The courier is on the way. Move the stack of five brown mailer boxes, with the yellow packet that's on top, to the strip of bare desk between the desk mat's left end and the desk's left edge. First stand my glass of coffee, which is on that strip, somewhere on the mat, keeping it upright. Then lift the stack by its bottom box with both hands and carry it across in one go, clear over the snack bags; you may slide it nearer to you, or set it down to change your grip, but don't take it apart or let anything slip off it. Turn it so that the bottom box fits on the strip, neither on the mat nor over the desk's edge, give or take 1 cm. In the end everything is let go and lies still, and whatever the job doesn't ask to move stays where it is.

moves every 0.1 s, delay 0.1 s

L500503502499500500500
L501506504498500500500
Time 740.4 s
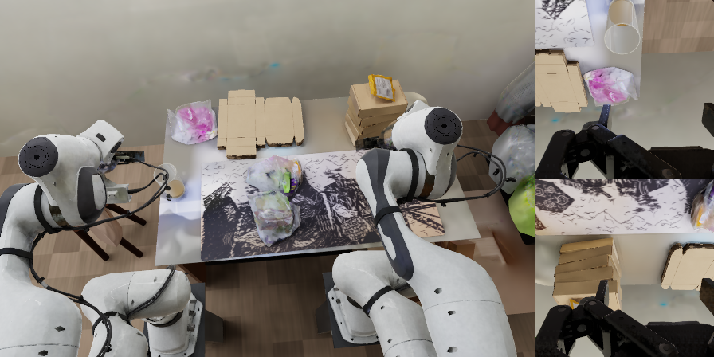C562 R574697378496589546400500492088e570652229 L397692366496586550400499494088e417651217

L502515508495501500500
L503520512493501500500
L503525516491501500500
L503527519491501500500
L503528519490502500500
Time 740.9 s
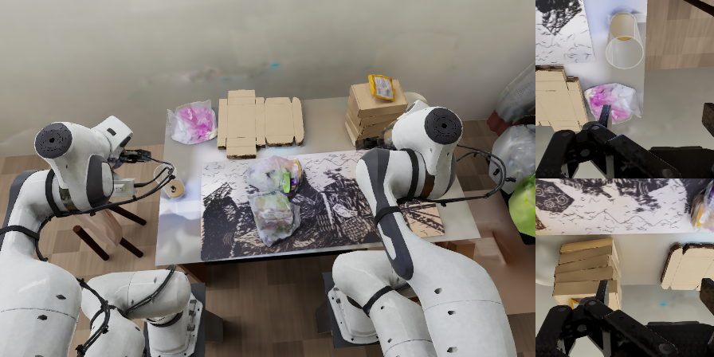C562 R574697378496589546400500492088e570652229 L398704372497592538400498496088e415642228

L504528518490502499500
L503528518490501499500
L503528518490501499500
L504529518490502500500
L504528519490502500500
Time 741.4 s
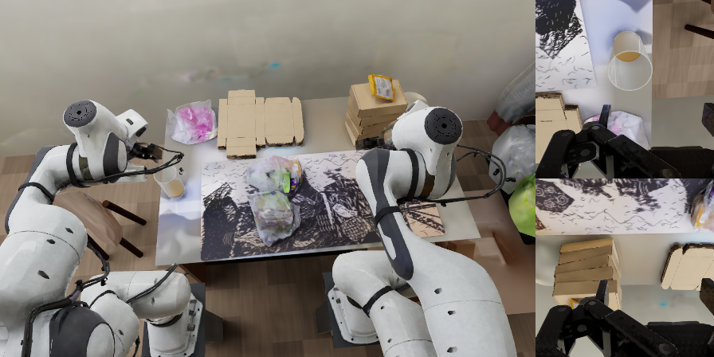C562 R574697378496589546400500492088e570652229 L400719380498598520400498499088e413630250

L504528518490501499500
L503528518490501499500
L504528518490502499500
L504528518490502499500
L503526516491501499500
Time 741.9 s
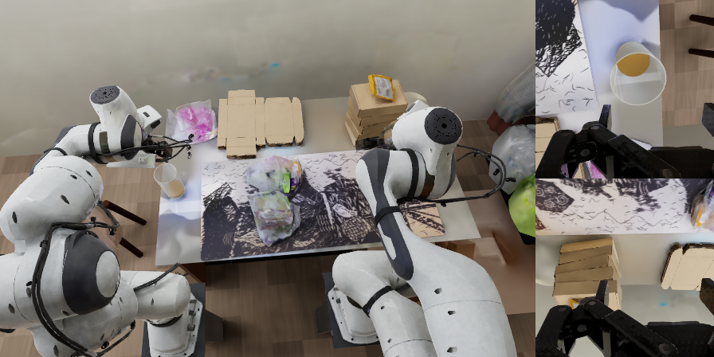C562 R574697378496589546400500492088e570652229 L402735388499600502400499502088e413624274

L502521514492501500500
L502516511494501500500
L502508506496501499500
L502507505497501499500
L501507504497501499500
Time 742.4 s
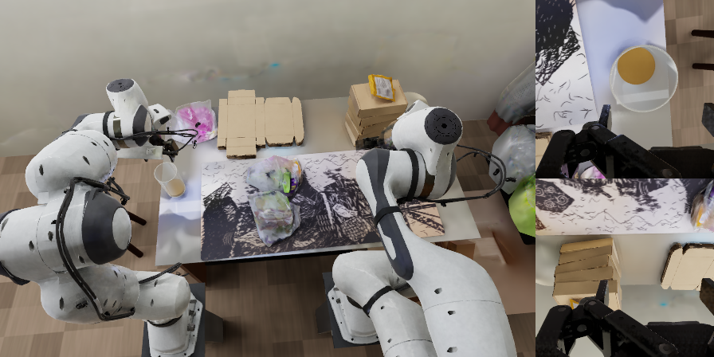C562 R574697378496589546400500492088e570652229 L402742393499600493400500504088e413625290

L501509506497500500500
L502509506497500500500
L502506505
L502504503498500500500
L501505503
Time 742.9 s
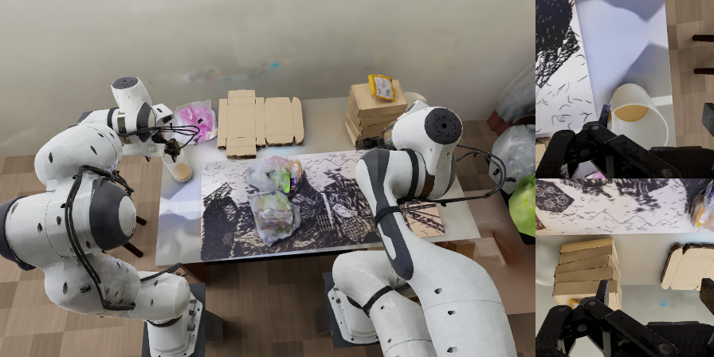C562 R574697378496589546400500492088e570652229 L403746395499599489400499504088e414626296

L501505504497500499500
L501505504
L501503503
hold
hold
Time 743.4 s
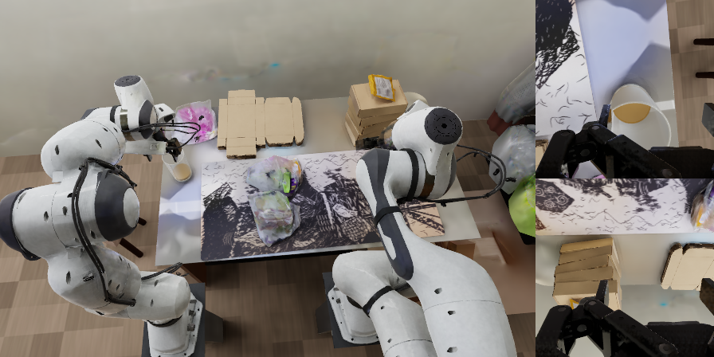C562 R574697378496589546400500492088e570652229 L403748396499599486400500504088e414627300

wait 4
L502500505
L503500511
L506501523
L508502530
L510502533
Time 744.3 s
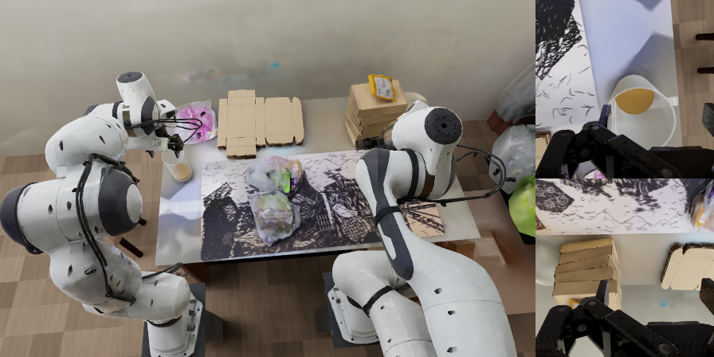C562 R574697378496589546400500492088e570652229 L406749405500599487400500505088e415629306

L510502532
L506509522
L504517514
L501523502
L501523497
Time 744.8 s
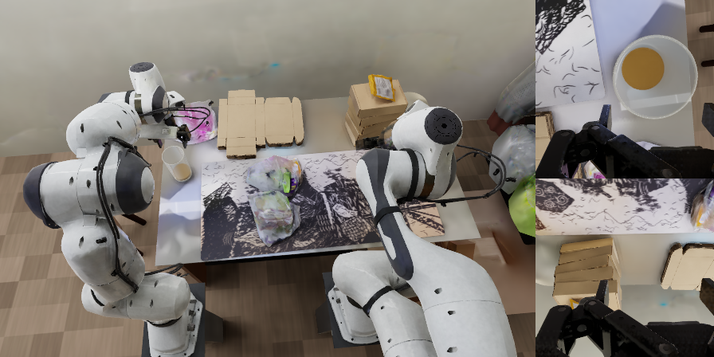C562 R574697378496589546400500492088e570652229 L409754413500599486400500504088e416633315

L500518489
L499514487
L499506486
L499501485
L499499488
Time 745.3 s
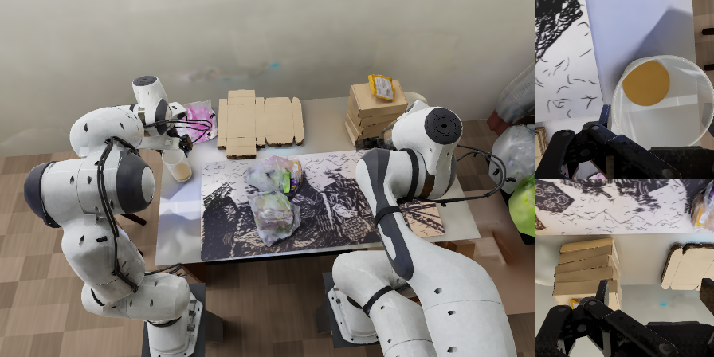C562 R574697378496589546400500492088e570652229 L409760407500599486400501504088e416633315

L498500491
L498501497
hold
L499499501500501501460
L499500500500501501460
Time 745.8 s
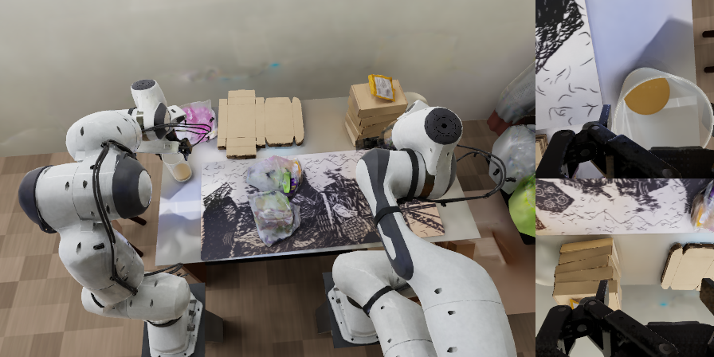C562 R574697378496589546400500492088e570652229 L408760404500599486400501505085e416632312

L500500500500500501460
L500500500500500500460
L500496500500500500460
L500492500500500500460
L500484500
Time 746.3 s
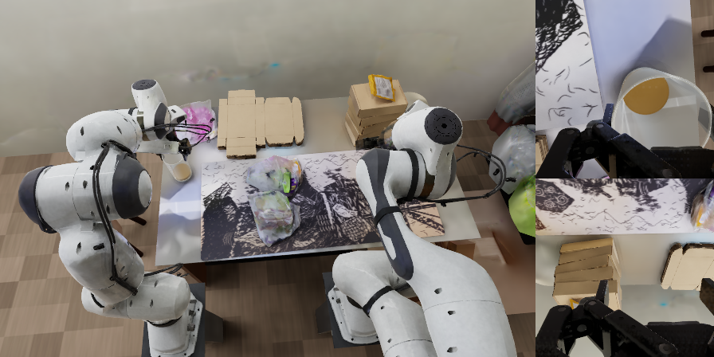C562 R574697378496589546400500492088e570652229 L408759404500599486400500505082e416631311

L499478500
L499481500
L499487500
L500494501
L500496501
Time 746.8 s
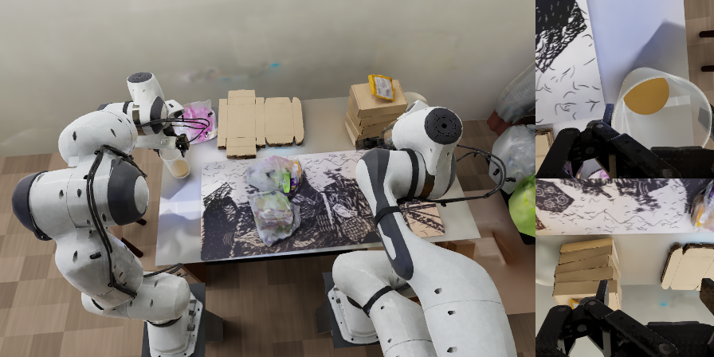C562 R574697378496589546400500492088e570652229 L408753404500599486400500505082e416630308

L500497500
hold
hold
hold
hold
hold
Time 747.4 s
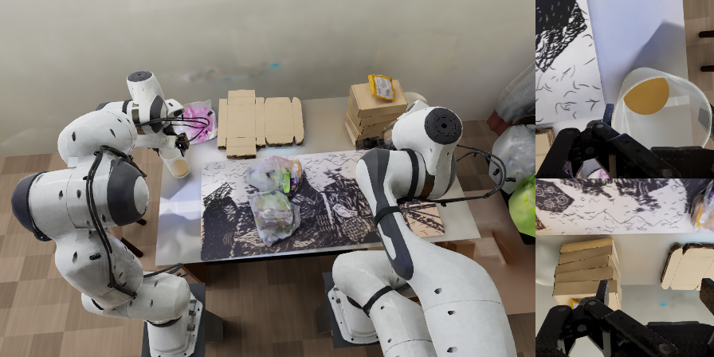C562 R574697378496589546400500492088e569650230 L408752404500599486400500505082e416629307

hold
R502502502499502501500 L502500497
R503504503499503502500 L504500495
R508509508498507505500 L509501487
R511512512497510507500 L513501482
R515517516495513509500 L517501476
R516518519495514510500 L519500474
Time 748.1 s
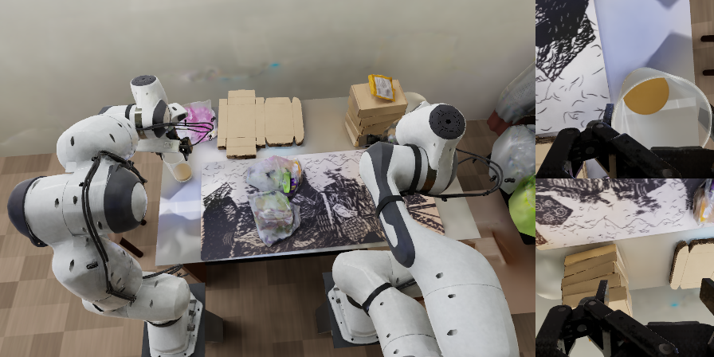C562 R578703382494591542401490507088e568645235 L413752398500599486400500505082e416628302

R517518519495514510500 L519501472
R516518518495514510500 L519501472
R516517517495515510500 L519501473
R516518518496515510500 L519501474
R516519518496515510500 L519501473
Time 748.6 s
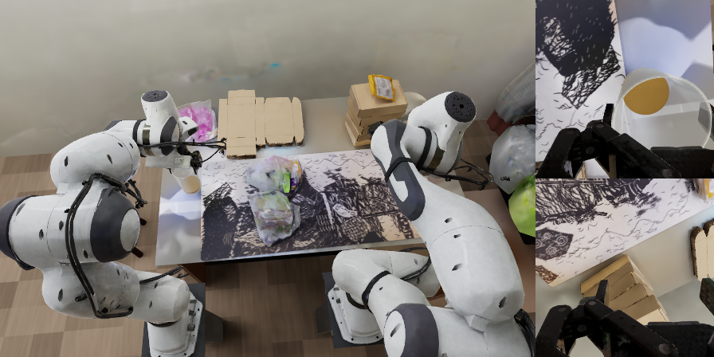C562 R586712391488592536410474535088e569634252 L424752383499599486400500505082e416625290

R516519518495514511500 L519501473
R517518518495514511500 L520501473
R517517518495515510500 L520501473
R515518518495515510495 L520501473
R515518518495514510495 L520500473
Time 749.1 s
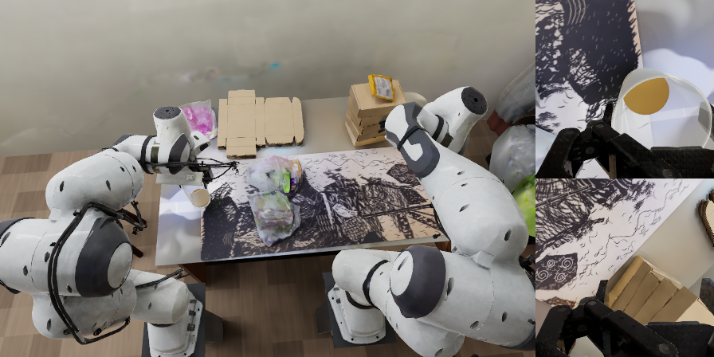C562 R594722399479592532430463561087e572627270 L433753369499599486400500505082e416624279

R516518519496514511495 L521500474
R515518519496515510500 L520501473
R515518518495515510500 L520501473
R516518518495514510500 L520501473
R516518519495514511500 L520501473
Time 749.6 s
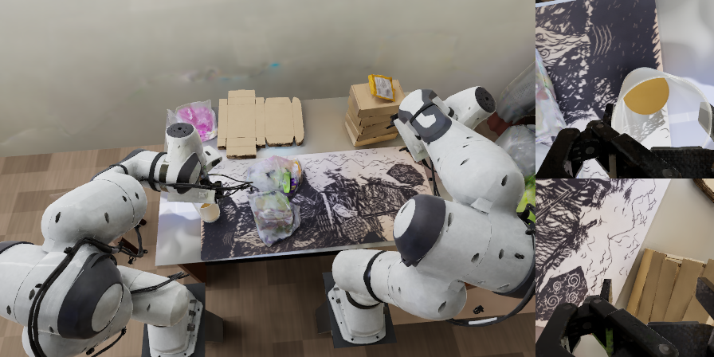C562 R603732407471591531457459580082e575625289 L443753355499599486400500505082e414625267

R515518519496514511500 L520501473
R515518519495514511500 L518503475
R515518518495514511500 L516505478
R516518519495514510500 L511510486
R516518518496515510500 L508513492
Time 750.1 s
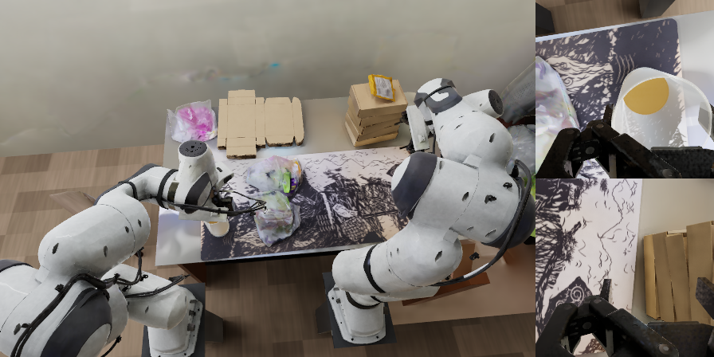C562 R611742416462587532488461591082e578627309 L451755344499599486400500505082e413626260

R516518518495515511500 L503513498
R516518518495514511500 L502512500
R517518519495514511500 L501507501
R516518519496515510500 L501505500
R516518518496515510495 L501502500
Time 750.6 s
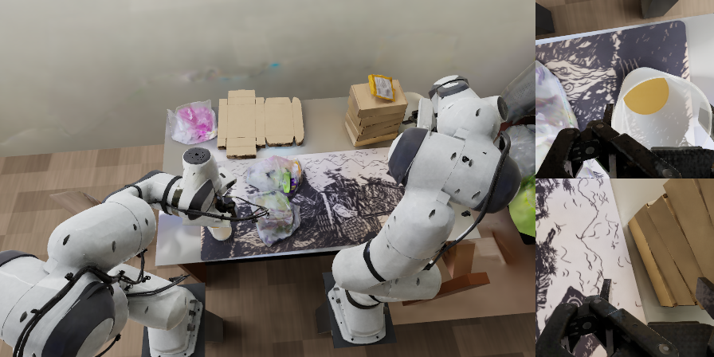C562 R620753426455581537525472593082e583635327 L452759343499599486400500505082e414625263

R516517518495514510495
R516518519495514511495 L501501501500500500514
R517518519495515511500 L501501501500500500505
R516518518496515511500 L501500501500500500505
R516518519496514510500
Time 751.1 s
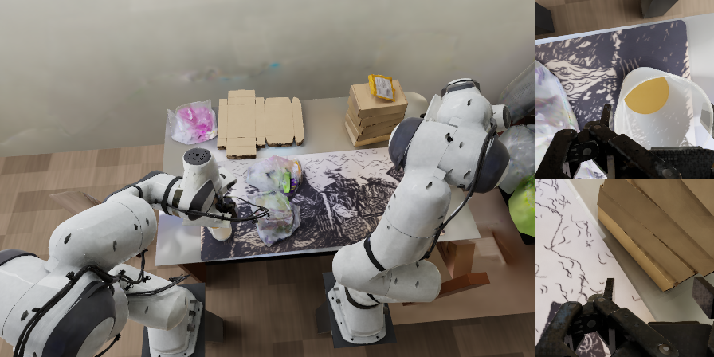C562 R628762433451577542551486585076e588643338 L452759344499599487400500505088e414625262

R515519519496513510500 L499498498
R514520518496513509500 L499494499
R507521515497509507500 L500486499
R502519512498505504500 L500482500
R499516510499504503500 L499484499
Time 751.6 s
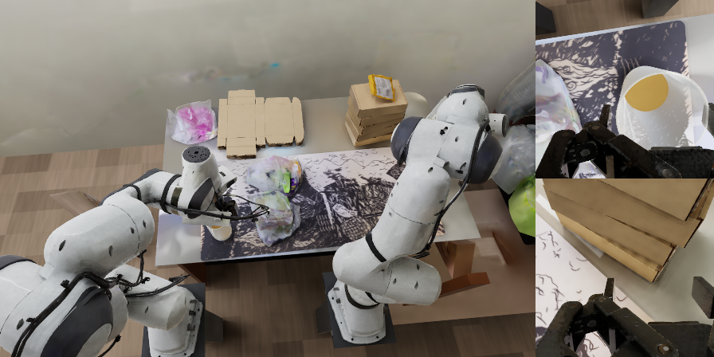C562 R632772441449573546567499575076e593653347 L453755343499599486400500505088e413626260

R500512507 L499488500
R498510504 L498490500
R498509504 L499490500
R498508504 L498491499
R499508504 L499492500
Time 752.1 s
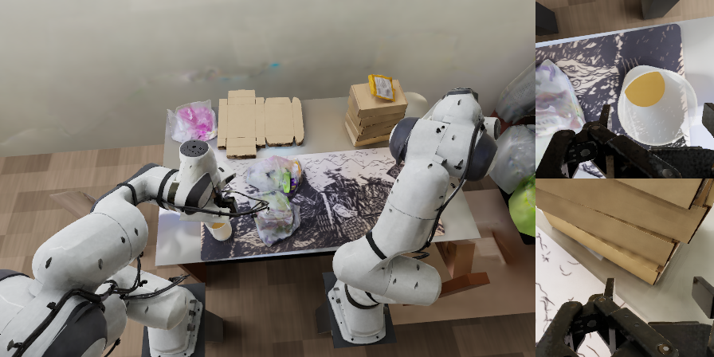C562 R631777443449572547568501573076e594656350 L453750343499599486400500505087e411627255

R500505503 L498494500
R499506503 L498494500
R499506502 L498494500
R499506502 L499494500
R500503502 L499497500
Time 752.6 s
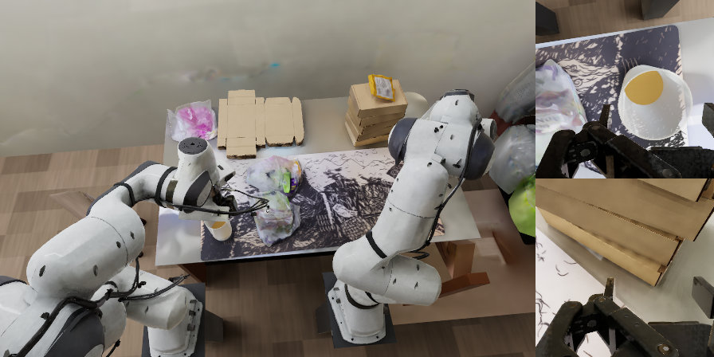C562 R630780444449572547568501573076e594658351 L453747343499599486400500505087e410628253

R501500502
hold
hold
hold
hold
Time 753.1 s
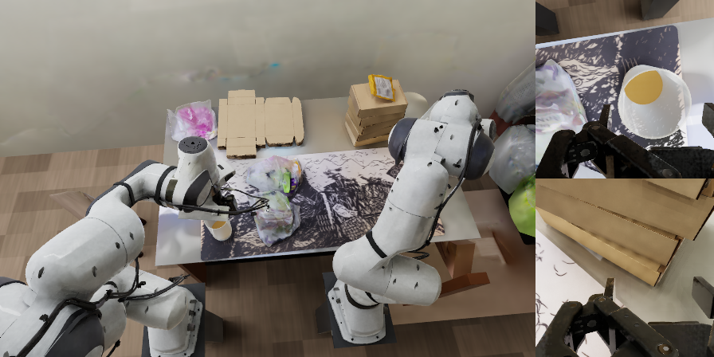C562 R631780444449572547568500573076e594659351 L453747343499599486400500505087e410628253

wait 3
R497504502 L501499501
R495507504 L502497503501501499500
R490514508 L507496510502503498500
R487517512 L511497516503506497500
R485515512 L516501523503508497500
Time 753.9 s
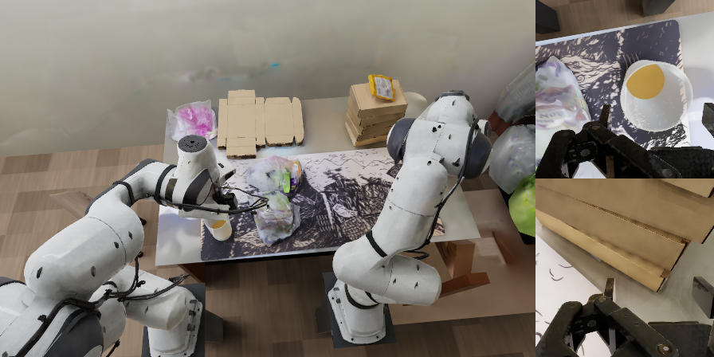C562 R627785447449572547568500573076e594661353 L455745346501599489400502509087e411627256

R487510510500499499500 L519504528504509496500
R489502507 L521505531504509496493
R490500507 L521505530504509496493
R491501509500497500500 L521505530504509495492
R492500511499494500500 L521505530504510495500
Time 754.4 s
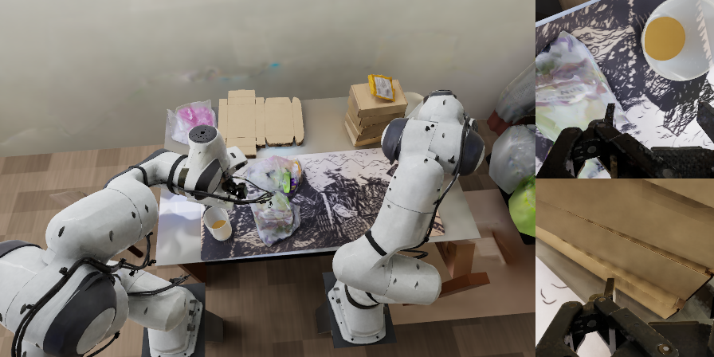C562 R621787452449572547567499574076e593664356 L465747361506600496404507526080e415625269

R492501514499491501500 L520505529504510495495
R493500516499490500500 L522504530505509496500
R492500517499488500500 L522505530505509495495
R492500517499488500500 L521505529504509495500
R491500517499488501500 L521505530504510495495
